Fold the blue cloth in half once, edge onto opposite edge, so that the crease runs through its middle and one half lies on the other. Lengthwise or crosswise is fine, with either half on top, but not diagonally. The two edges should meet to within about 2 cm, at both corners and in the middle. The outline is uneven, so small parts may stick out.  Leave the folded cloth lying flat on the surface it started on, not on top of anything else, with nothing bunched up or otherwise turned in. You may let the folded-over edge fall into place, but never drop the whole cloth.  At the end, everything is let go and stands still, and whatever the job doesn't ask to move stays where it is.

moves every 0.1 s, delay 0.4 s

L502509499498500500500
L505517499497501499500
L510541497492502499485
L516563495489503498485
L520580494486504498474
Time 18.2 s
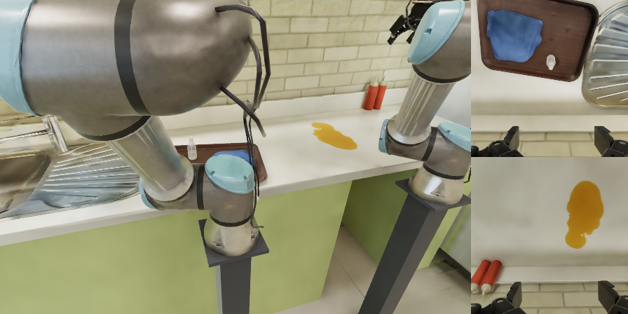C530 R656536528485587547404500470087 L458537471489588547404502473088

L522592493484505497474
L522598492482505497473
L521601492482505497478
L520602492481505497475
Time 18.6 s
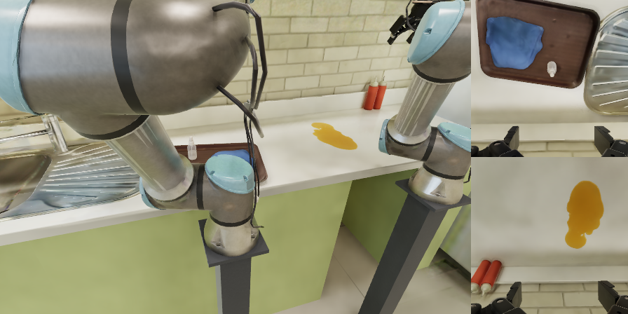C530 R656536528485587547404500470087 L460548471490591541403501475077

L519602493482505497477
L517603493482505497480
L516603493482505497483
L514598493482505497491
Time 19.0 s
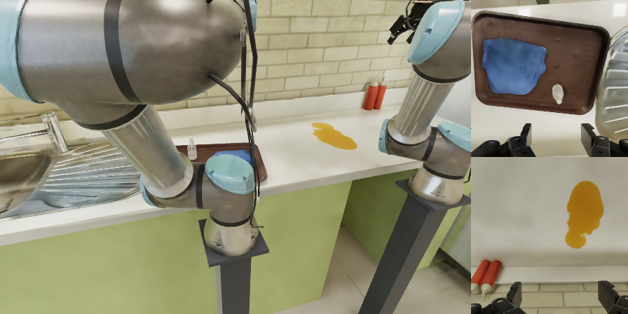C530 R656536528485587547404500470087 L466571469494596528402500479053

L512593494483505497494
L510575495486504497500
L507559496489503498500
L505539497493502499500
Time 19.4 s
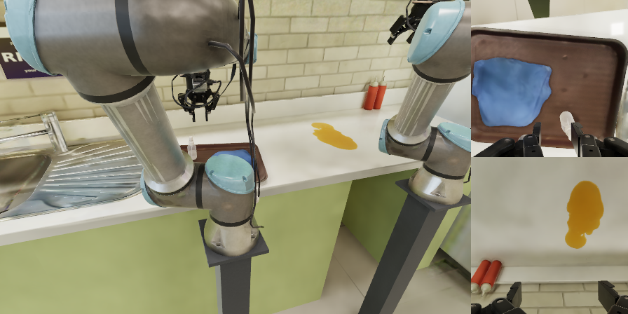C530 R656536528485587547404500470087 L470595468497599513401500483034

L502523498496501499500
L501512499
L501506499
L500503500
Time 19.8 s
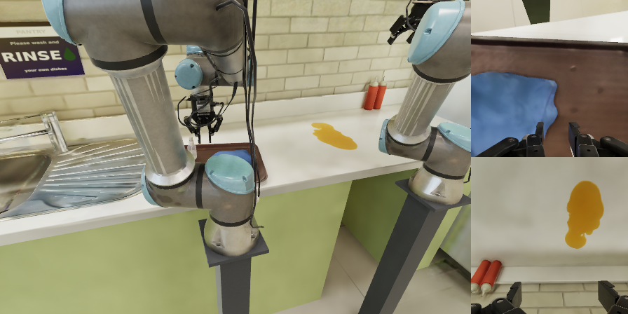C530 R656536528485587547404500470087 L472613467500600502401500486033

hold
hold
hold
hold
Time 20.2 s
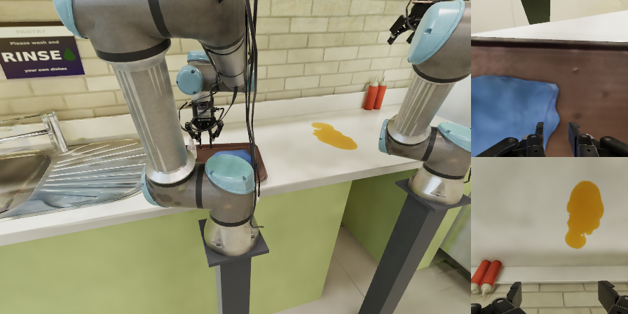C530 R656536528485587547404500470087 L472616466500600500401500487033

hold
L500506499
L500513499
L499526498
L499537498
L499543498
L499547498
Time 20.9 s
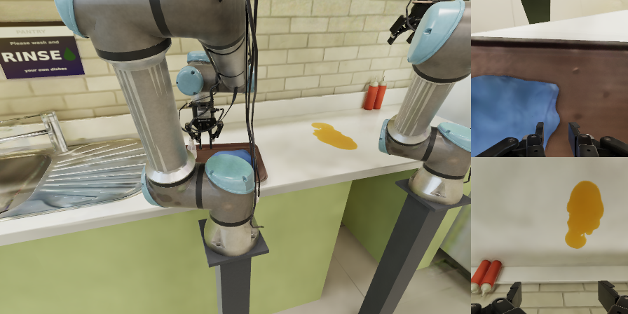C530 R656536528485587547404500470087 L472616466500600500401500487033

L499542498
L499536499
L499528499
L500522499
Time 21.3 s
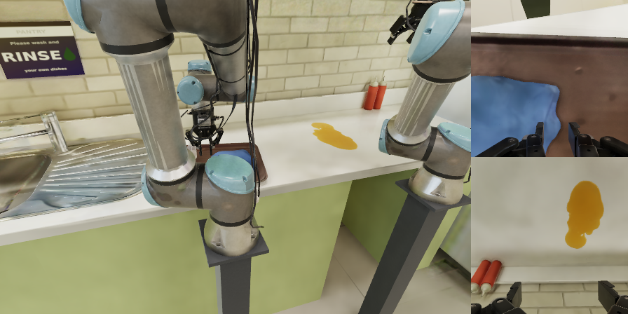C530 R656536528485587547404500470087 L472625466500600500401500487033

L500516499
L500512500
L500508500500500500467
L500505500500500500467
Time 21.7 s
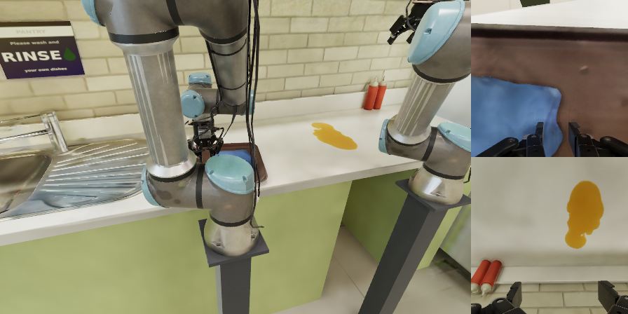C530 R656536528485587547404500470087 L472634466500600500401500487033

L500503500500500500467
hold
L500500500500500500478
L500500500500500500491
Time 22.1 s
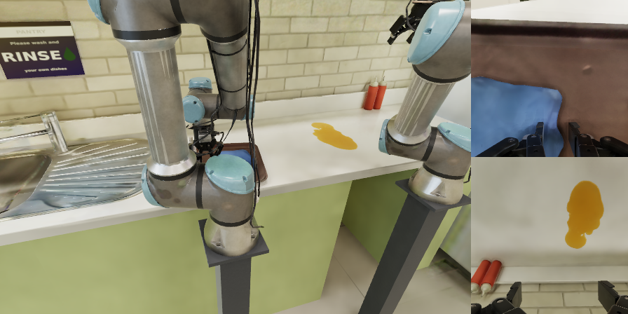C530 R656536528485587547404500470087 L472637466500600500401500487033

L500500500500500500491
L500500500500500500491
hold
hold
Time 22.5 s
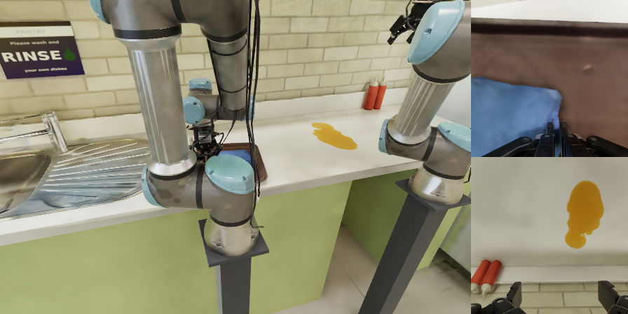C530 R656536528485587547404500470087 L472637466500600500401500487009

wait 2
L501492500
L501484500
L505474501
L509466502
L508471502
L507479502
L504487501
L502493501
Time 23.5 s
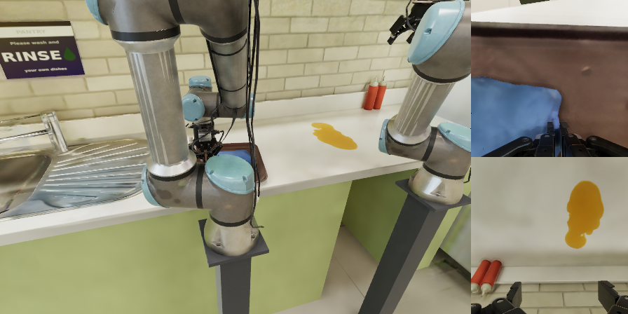C530 R656536528485587547404500470087 L472633465500600500401500487009

L501496501
L501497501
L501498501
hold
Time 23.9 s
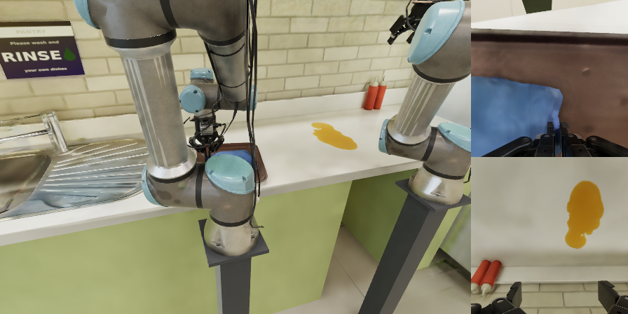C530 R656536528485587547404500470087 L474628466500600500401500487009

hold
hold
hold
hold
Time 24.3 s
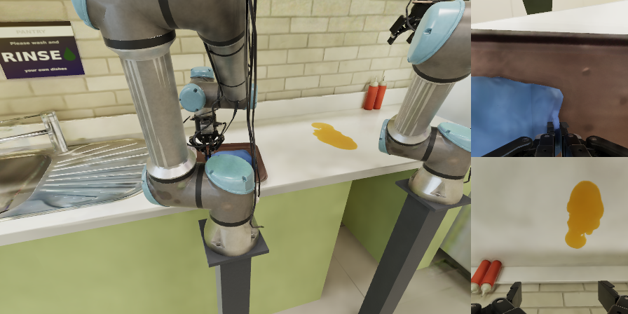C530 R656536528485587547404500470087 L474628466500600500401500487009

L504492501499500503491
L508484501498500506491
L516472503497500511491
L523463504496499515491
L534459505496499518491
L543458507496499520491
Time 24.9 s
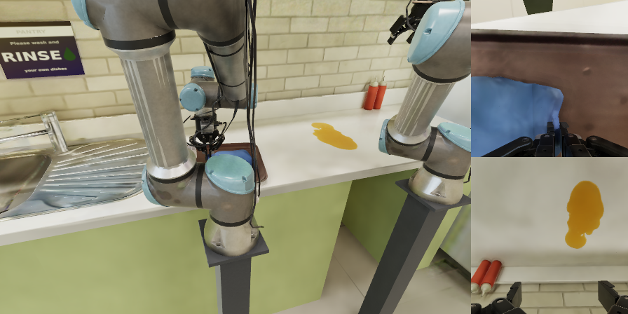C530 R656536528485587547404500470087 L475627466499600500401499487009

L551464508496499522491
L556469508496499522491
L559480509497499523491
L561490509497499523491
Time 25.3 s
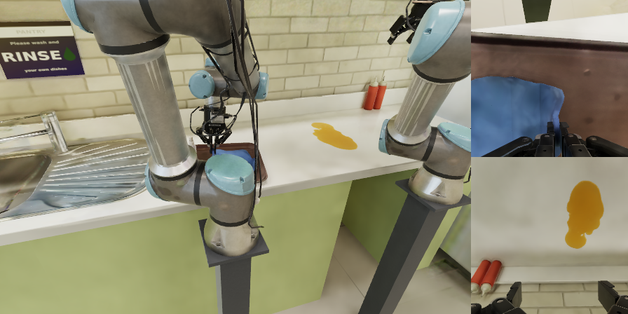C530 R656536528485587547404500470087 L481618467487599496402487486009

L560503509497499523491
L558512509497499523491
L555523508498499522491
L551531508498499522491
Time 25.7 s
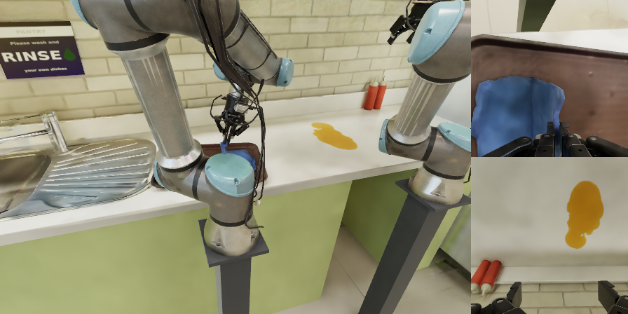C530 R656536528485587547404500470087 L492612469472596493405471486009

L543536507498499520491
L536538506498499518491
L527535504499499515491
L519530503499500512491
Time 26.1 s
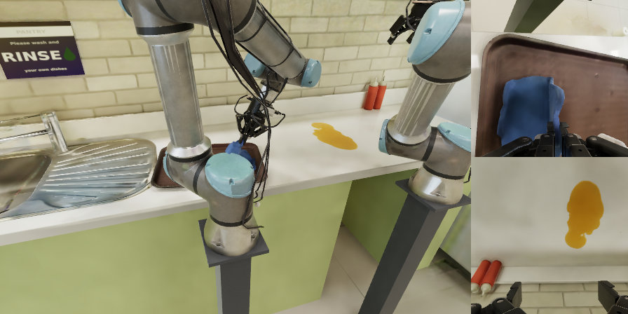C530 R656536528485587547404500470087 L506614471454588490413453486009

L512521501499500508491
L507513501500500505491
L503507500500500503491
L501504500
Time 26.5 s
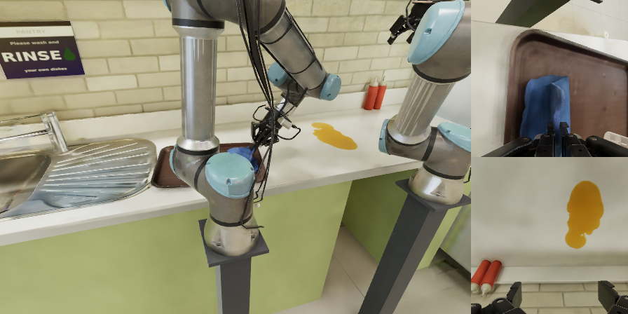C530 R656536528485587547404500470087 L516623473442580488421440486009

L500502500
hold
hold
hold
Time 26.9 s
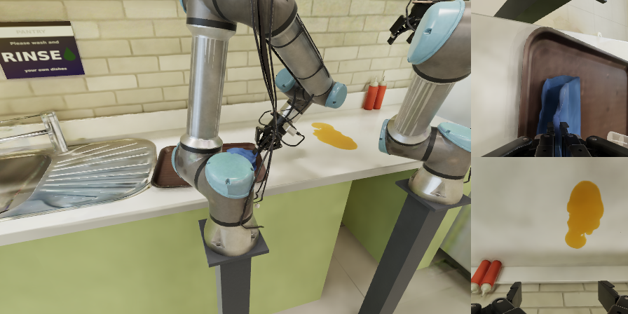C530 R656536528485587547404500470087 L518627473437577488424436486009

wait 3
L500500500500500500517
L500500500500500500517
L500500500500500500517
L500500500500500500517
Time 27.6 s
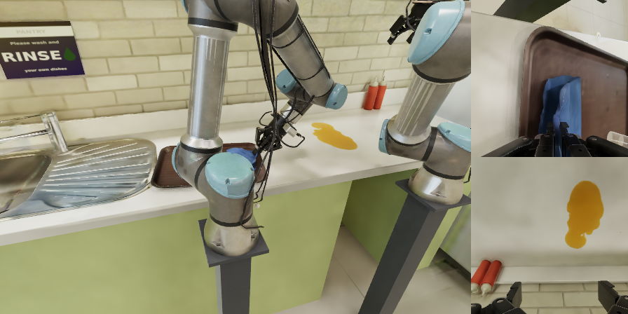C530 R656536528485587547404500470087 L518627473437577488425436486009

L500500500500500500510
hold
hold
hold
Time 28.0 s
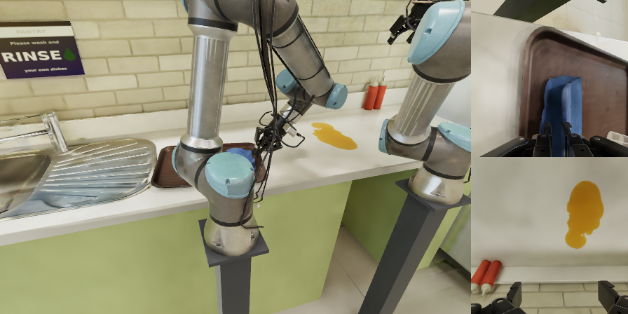C530 R656536528485587547404500470087 L518627473437577488425436486026

hold
hold
hold
hold
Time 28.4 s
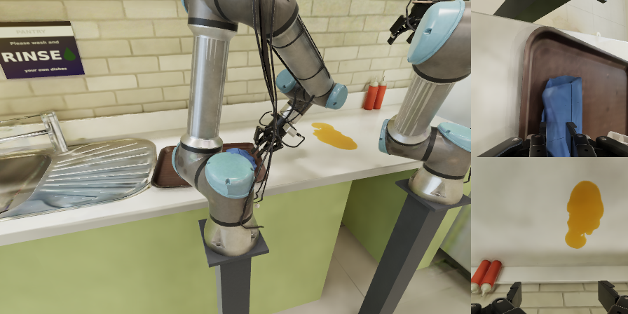C530 R656536528485587547404500470087 L518627473437577488425436486026

L502493501500500496505
L503487501501500492505
L503469506503501480534
L502453511505501470534
L494444519507501462540
L487438525508501457540
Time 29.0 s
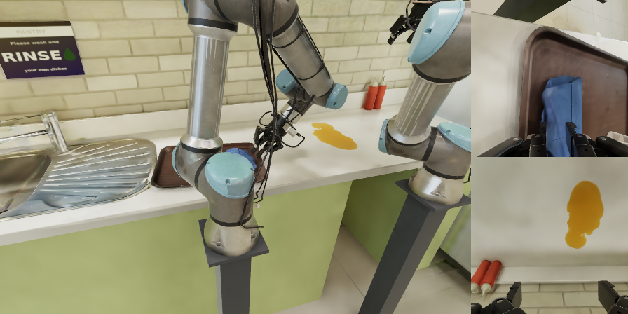C530 R656536528485587547404500470087 L518626473438577488424437486026

L479441530509502456540
L474446532509502458532
L475457528508502466521
L478468523506501473518
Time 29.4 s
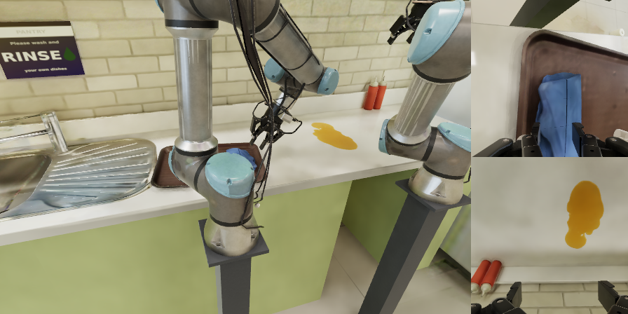C530 R656536528485587547404500470087 L518616476459591491411458484056

L485479516505501482509
L491487510503500489500
L495493506502500494500
L498496503501500497500
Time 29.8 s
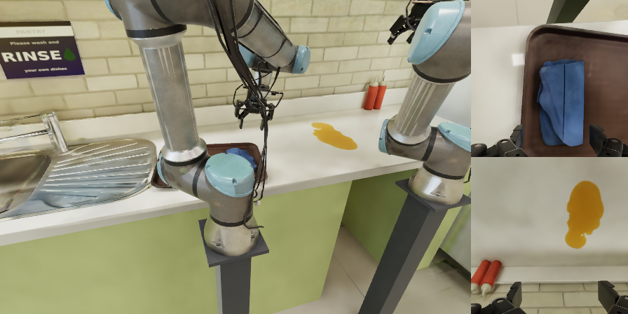C530 R656536528485587547404500470087 L512604483491600497402490484086

L499498501
hold
hold
hold
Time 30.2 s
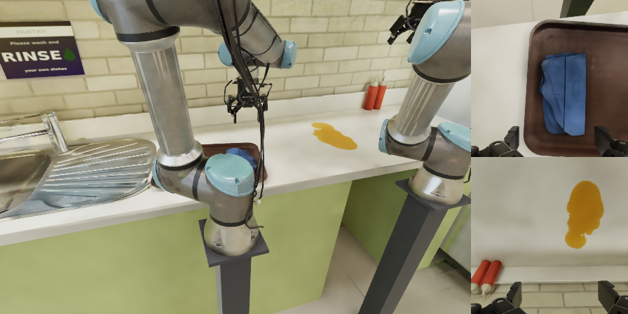C530 R656536528485587547404500470087 L510601486499600500401499484088

hold
hold
hold
hold
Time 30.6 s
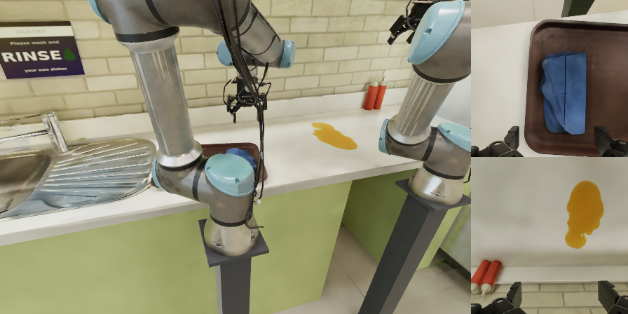C530 R656536528485587547404500470087 L510601486500600500401500484088

hold
hold
hold
hold
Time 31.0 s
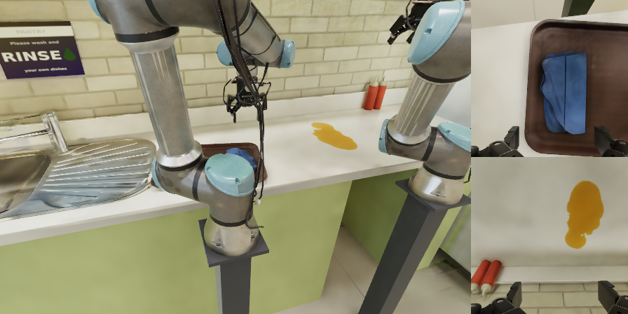C530 R656536528485587547404500470087 L510601486500600500401500484088

hold
hold
hold
hold
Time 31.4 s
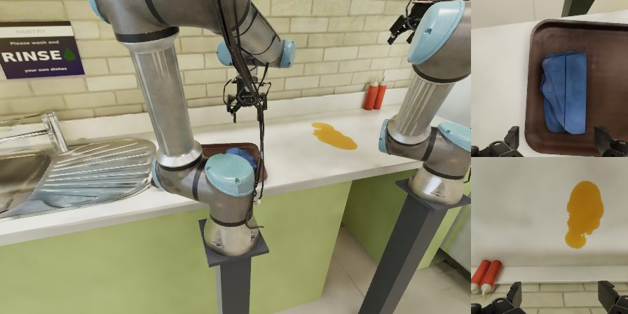C530 R656536528485587547404500470087 L510601486500600500401500484088

hold
hold
hold
hold
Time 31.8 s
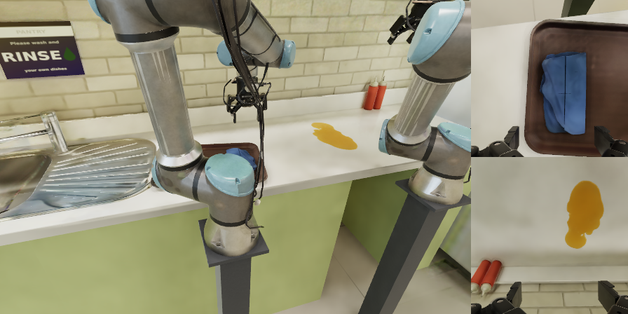C530 R656536528485587547404500470087 L510601486500600500401500484088

done
